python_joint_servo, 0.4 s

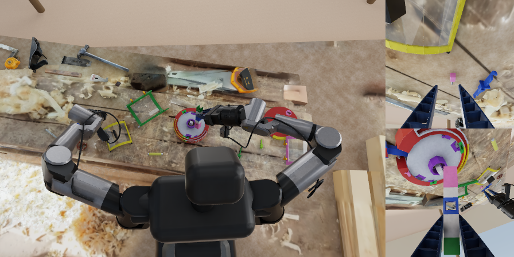R joints -76 -77 74 -122 92 -28 -62, 397 -25 197, 31 69 -66, -65 66 38, 22. L joints -79 88 -100 -88 -98 -42 27, 438 497 61, 30 19 -93, -56 83 -1, 33. Camera -14 33 1271, 30 -2 -95, -5 -100 1
right.servo_j([-1.335, -1.350, 1.290, -2.124, 1.598, -0.496, -1.087])
right.gripper.move(0.022)
left.servo_j([-1.373, 1.532, -1.748, -1.541, -1.716, -0.740, 0.476])
left.gripper.move(0.033)

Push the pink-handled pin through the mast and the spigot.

right.servo_j([-1.370, -1.322, 1.389, -2.105, 1.645, -0.378, -1.191])
right.gripper.move(0.000)
left.gripper.move(0.034)
